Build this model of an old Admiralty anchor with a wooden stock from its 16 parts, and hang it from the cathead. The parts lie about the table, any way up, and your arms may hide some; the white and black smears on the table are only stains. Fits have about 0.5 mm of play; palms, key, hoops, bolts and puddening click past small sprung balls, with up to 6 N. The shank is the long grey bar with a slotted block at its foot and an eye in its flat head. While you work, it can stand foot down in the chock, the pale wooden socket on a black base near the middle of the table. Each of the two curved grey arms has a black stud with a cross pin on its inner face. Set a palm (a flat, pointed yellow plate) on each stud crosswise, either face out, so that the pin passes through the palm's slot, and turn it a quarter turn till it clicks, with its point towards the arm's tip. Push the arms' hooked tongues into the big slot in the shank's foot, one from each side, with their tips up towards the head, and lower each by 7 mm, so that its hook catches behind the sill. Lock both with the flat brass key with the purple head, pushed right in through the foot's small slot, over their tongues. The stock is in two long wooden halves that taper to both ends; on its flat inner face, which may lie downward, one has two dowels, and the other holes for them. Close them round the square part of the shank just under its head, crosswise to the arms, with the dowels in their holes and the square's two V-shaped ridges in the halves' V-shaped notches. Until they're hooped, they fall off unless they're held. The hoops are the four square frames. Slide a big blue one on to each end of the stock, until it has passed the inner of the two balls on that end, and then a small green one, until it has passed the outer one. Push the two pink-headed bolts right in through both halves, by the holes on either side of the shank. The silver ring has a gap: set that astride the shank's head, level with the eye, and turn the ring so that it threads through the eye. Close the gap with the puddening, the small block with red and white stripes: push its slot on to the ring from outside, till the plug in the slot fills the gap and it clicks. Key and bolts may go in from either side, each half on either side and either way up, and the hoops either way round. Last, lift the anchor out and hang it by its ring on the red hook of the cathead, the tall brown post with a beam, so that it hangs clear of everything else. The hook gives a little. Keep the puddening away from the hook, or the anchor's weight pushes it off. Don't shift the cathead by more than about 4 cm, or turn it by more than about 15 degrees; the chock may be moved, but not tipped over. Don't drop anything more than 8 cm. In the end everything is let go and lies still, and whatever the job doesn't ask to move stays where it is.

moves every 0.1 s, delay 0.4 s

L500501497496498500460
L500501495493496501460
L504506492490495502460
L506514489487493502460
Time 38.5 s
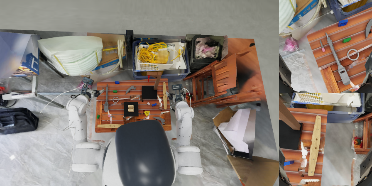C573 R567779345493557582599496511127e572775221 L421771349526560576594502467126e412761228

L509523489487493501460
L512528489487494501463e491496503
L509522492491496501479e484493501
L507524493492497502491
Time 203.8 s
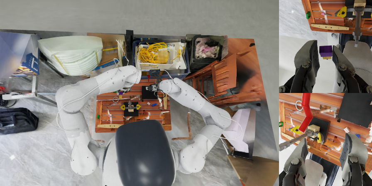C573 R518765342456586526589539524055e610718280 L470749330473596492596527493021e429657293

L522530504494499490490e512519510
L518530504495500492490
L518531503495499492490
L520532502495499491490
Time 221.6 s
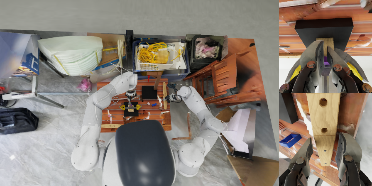C573 R557829337448586500586552500038e609739270 L484813335500595468600500500003e444708303

R500500500500500500483
R500500500500500500483
R500500500500500500483
hold
hold
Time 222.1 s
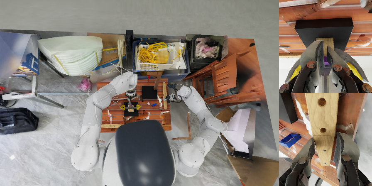C573 R557829337448586499586552500031e608739270 L484813335500595468600500500003e444708303

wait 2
R500486499 L495497500502497499500
R499472498500500501490 L490495500503494498500
R498463496499502504490 L482491499503493498500
R497462492498503507490 L479490497503494498500
R499463489497503508490 L476490496502495497500
R499476495499502505490 L487494497501497498500
R498479491499502504490 L486494498502496499500
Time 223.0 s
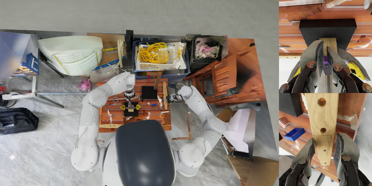C573 R557823335448585498585552498031e611736268 L480812335502596471600499505003e437706304

R495473483498502505490 L482492497502495498500
R496469479498502506490 L474491498502494498500
R496480487499501504490 L486494498502497498500
R495482486499502503490e508498485 L492496498502497499500
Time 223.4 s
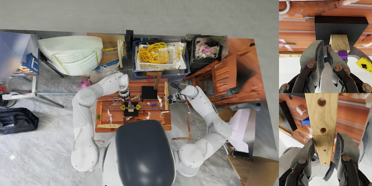C573 R556811331440580498580559493031e617732263 L472809334507596474599496512003e425701303

R492477479498503505490e510495480 L493496498502496498500
R491472476497502506490 L489495499502495498500
R494483485498501503490 L493497500501497499500
R490483487499501504490 L499498500
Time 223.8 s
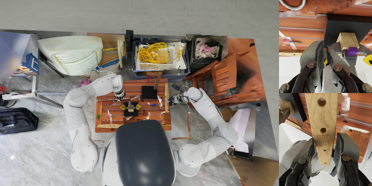C573 R555803325436577497576564490031e622729257 L465806333510597477598494518003e416698301

R485478482498502506490
R484475478498503506490
R490485486499502503490
R485486489500500505490
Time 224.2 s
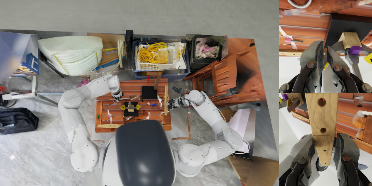C573 R552795318431573497572568485031e625727250 L461805333513597480597492523003e410697299

R475482489501500510490
R471479486501499511490
R483488490500499506490
R480491494502499508490
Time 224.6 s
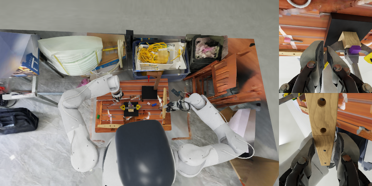C573 R547787311426567497567572480031e628723245 L461805333513597480597492523003e410697299

R471490496504499512490
R467490493503498512490
R466492494503498512490 Le503495502
R464493495503498512490 Le504494502
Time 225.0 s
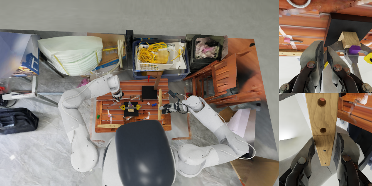C573 R537780307418557498556581482031e628723244 L461805333513597480597492523003e410697299

R463495495502498512490 L498501500
R463496497503498513490e485528508
R463498499503498513490e482531508
R465497501502499513490
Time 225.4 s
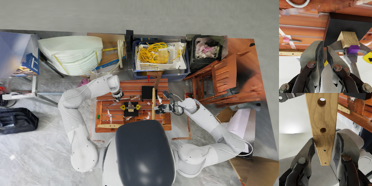C573 R524777305409542499542590488031e626728245 L462805333514597480597491523003e411696299

R471498501502499511490
R476500501503499510490
R480501501502499508490
R484501501501499506490
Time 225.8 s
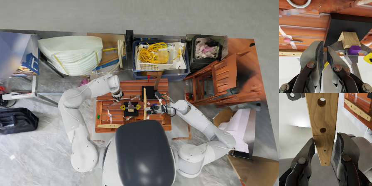C573 R509775304403525498525597493031e621738249 L461805333513597480597492523003e411695299

R488500501501499505490
R493500500501500503490
R494500500501500503490
R493499500501499504490
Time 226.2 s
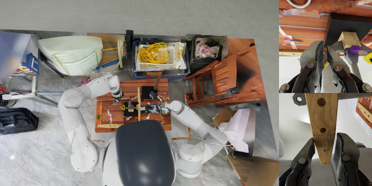C573 R499775305401512497512599497031e615745252 L461805333513597480597492523003e411695299

R492500499500499504490
R493500500501500504490 Le503495501
R493500500501500504490 Le503495502
R494500500500499503490 L498499501
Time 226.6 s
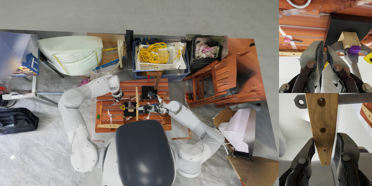C573 R496775305400507497507600499031e612748254 L461805333513597480597492523003e411695299

R497500500
hold
hold
hold
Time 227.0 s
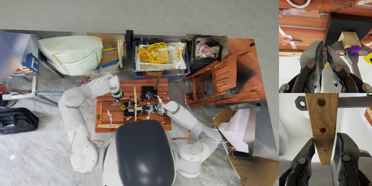C573 R493775305400501496501600500031e609750254 L461805333513597480597492523003e412694299

hold
R496499500501501501490
R493500500
R492501498
R493501498
R493501499
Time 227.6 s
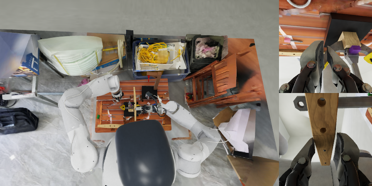C573 R493775305400500495500600500031e609751255 L461805333513597480597492523003e412694299

R493501499499501500490
R495501499
R497501498
R499501498
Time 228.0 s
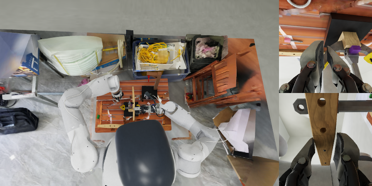C573 R490774305400499496499600501031e607752255 L461805333513597480597492523003e412694299

hold
hold
R499501498
R498501497501500501490
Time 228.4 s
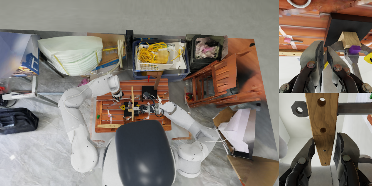C573 R488774305400499497499600500031e606753256 L461805333513597480597492523003e412694299

R498500498
hold
hold
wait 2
R500501501
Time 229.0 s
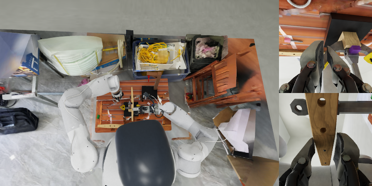C573 R488774304400498497498600501031e606753255 L461805333513597480597492523003e412694299

R498501500
R497500500
R496500499
R495500500
R495500500
R496500500
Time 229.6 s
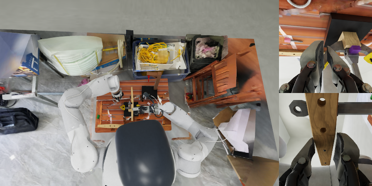C573 R487775305400498497498600501031e606753255 L461805333513597480597492523003e412694299

R496500500
R496500500
R498499500
hold
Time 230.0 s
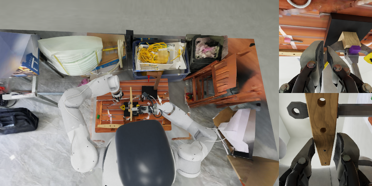C573 R485775304400498497498600501031e605754256 L461805333513597480597492523003e412694299

hold
hold
hold
R499500500
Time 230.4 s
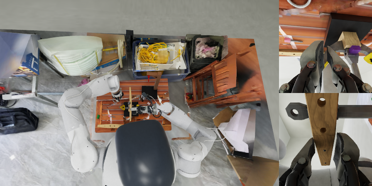C573 R484775304400498497498600501031e604754256 L461805333513597480597492523003e412694299

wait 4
L491493503501496501540
L481486506501491502540
L470480505501486502534
L465478501501483503516
L465481494501483503506
L469483489502485503500
L480489490501490502500
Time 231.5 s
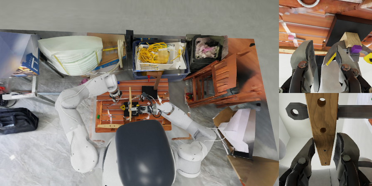C573 R484775305400498497498600501031e604754256 L456801334513597482595493532038e408692297

L483491487501490501500
L478492481501486502500e479488478
L482494484500489502500e487485484
L482497481500490503500
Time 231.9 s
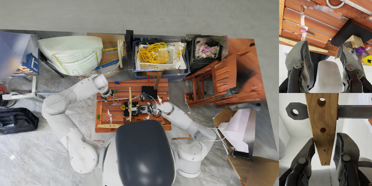C573 R484775305400498497498600501031e604754256 L443795332512598486586497551048e396688289

L480498475501487503500
L485499478500490502500
L490500477501490501500e488494481
L488503472501486502500e487494477
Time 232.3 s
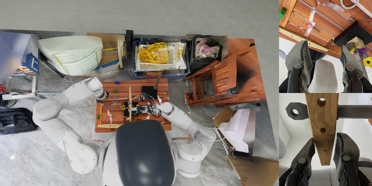C573 R484775305400498497498600501031e604754256 L435791325512599490575498566048e388684281

L488504474500490503500
L493507475500490502500
L494509471501487502500
L495509473500490502500e494498487
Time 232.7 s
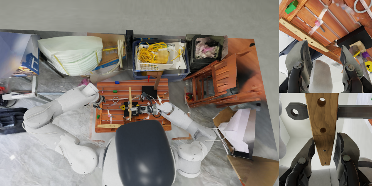C573 R484775305400498497498600501031e604754256 L428791316510599493562499579048e380684272

L500512473500490502500e497497493
L499515472501487503500
L501514473499490502500
L505517474498490502500
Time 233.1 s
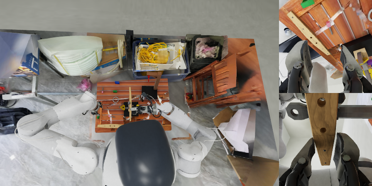C573 R484775305400498497498600501031e604754256 L425794306508600496547500588048e375685263

L508521475500488502500
L508521473499490502500
L511521477499491502500
L513521482499491502500
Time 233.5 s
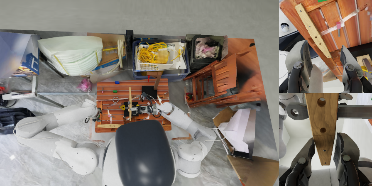C573 R484775305400498497498600501031e604754256 L425800296505600498532500595048e374685261

L512520483499493502500
L510516487499495502500
L506510490499497501500
L505509495500497500500
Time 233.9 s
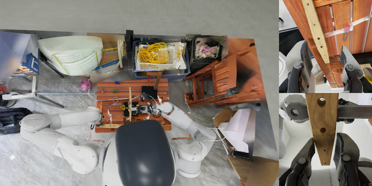C573 R484775305400498497498600501031e604754256 L429808288503600500515500599048e376688266

L505509496500497501500
L505508496500498501500
L504507497500498501500
L503507497
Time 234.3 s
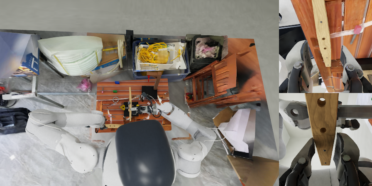C573 R484775305400498497498600501031e604754256 L432813284501600499508501600048e379692271

L504506498500498501500
L503506498
L503506498500498500500
L501504499
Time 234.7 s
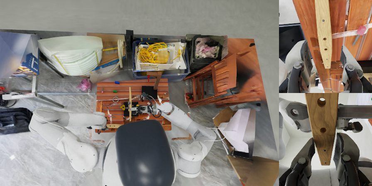C573 R484775305400498497498600501031e604754256 L434816283500600500504500600048e381695275

hold
hold
hold
hold
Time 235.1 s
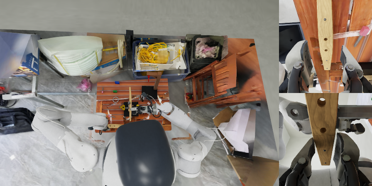C573 R484775305400498497498600501031e604754256 L436818282500600500501500600048e383696277

hold
L500510500
L499519500
L498520500
L499511500
L500509500
L500510500
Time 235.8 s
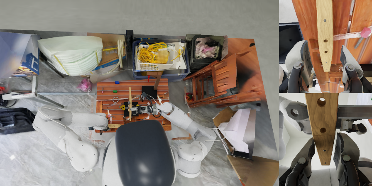C573 R484775305400498497498600501031e604754256 L436821282500600500501500600048e384698278

L499510500
L499508500
L500507501
L500505501
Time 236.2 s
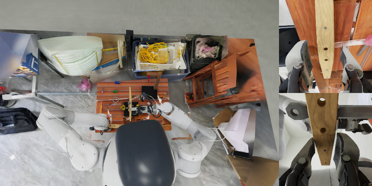C573 R484775305400498497498600501031e604754256 L436826282500600500501500600048e386701280

L500505501
L500506500
L500506500
L500503500
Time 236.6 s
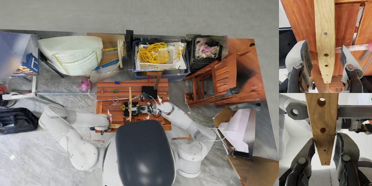C573 R484775305400498497498600501031e604754256 L436829282500600500501500600048e387704281

hold
hold
hold
L500500500500501500467
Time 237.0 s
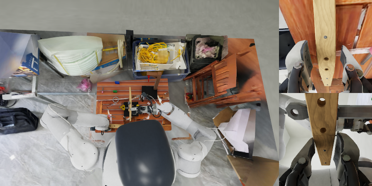C573 R484775305400498497498600501031e604754256 L436831282500600500501500600048e388705282

L500500500500501500467
L499500500500500500478
L499500500500500500483
L500500500500500500483
L500500500500500500483
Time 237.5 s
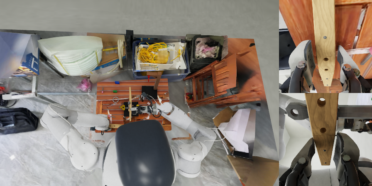C573 R484775305400498497498600501031e604754256 L436831282500600500501500600038e388705282

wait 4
L500488500
L500476501501501499490
L502474503506506494490
L502478504510510490490
L502480502510510489490
L503479505511509490490
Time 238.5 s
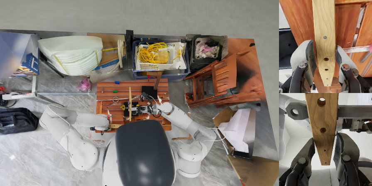C573 R484775305400498497498600501031e604754256 L436828282500600500501500600033e386703280

L504479509511509490490
L506479510511510489490e482492459
L506478513511510489490e484495458
L507477514511509489490
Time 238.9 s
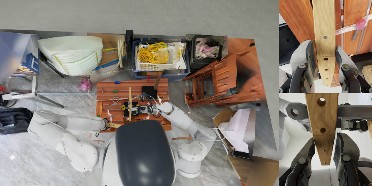C573 R484775305400498497498600501031e604754256 L437819284515598513515485598033e378696270

L508477518512509489490
L509477519511509489490
L508478521511509490490
L508478523512510490490
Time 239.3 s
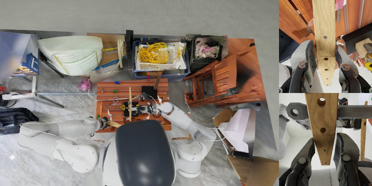C573 R484775305400498497498600501031e604754256 L440811289534591525526466590033e372693255

L509479523512510490490
L509479524513509490490
L511479524512510490490
L511480523512511490490
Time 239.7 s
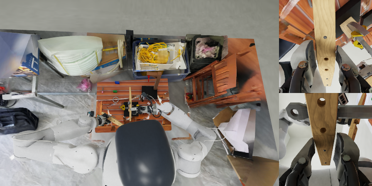C573 R484775305400498497498600501031e604754256 L445802296552579531532448579033e369692246

L512481523512511490490
L512484521511510490490
L513485520511510490490e506506522
L513486519511511491490e507508522
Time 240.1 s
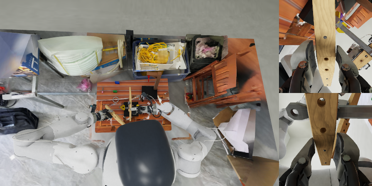C573 R484775305400498497498600501031e604754256 L450792305569563535532430563033e370692248

L514486519512510490490
L515486519512510490490
L515489516511511490490
L516490516511511490490
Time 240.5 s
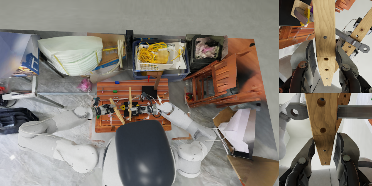C573 R484775305400498497498600501031e604754256 L456785313583545532528415545033e373693258

L516493513511510490490
L514494511510509491490
L509497507507506495490e506518506
L508498506506505495490e504519501
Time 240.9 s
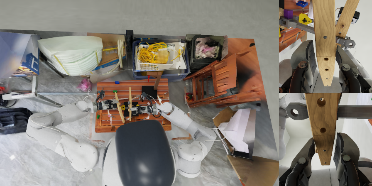C573 R484775305400498497498600501031e604754256 L463778320594526523519405526033e378697269

L508497505506504494490
L509498505506504495490
L507498504505504496490
L504499503503502497490e501515497
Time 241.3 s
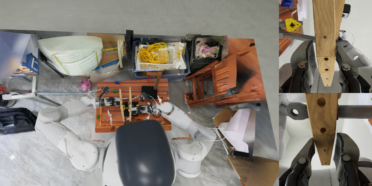C573 R484775305400498497498600501031e604754256 L468776323598512514511401512033e383703276

L505500502503502497490e500517494
L505499502504503495490
L507498503505504495490
L504499503503502498490
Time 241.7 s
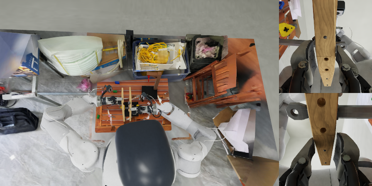C573 R484775305400498497498600501031e604754256 L471775324600505508504400504033e386709278

L501500502e499508495
Le497507493
L499499502
hold
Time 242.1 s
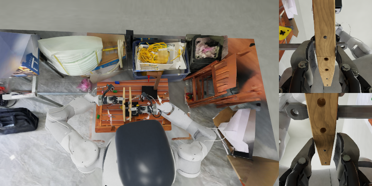C573 R484775305400498497498600501031e604754256 L473774324600499504499400499033e387714278

hold
hold
L503500501
L506500501
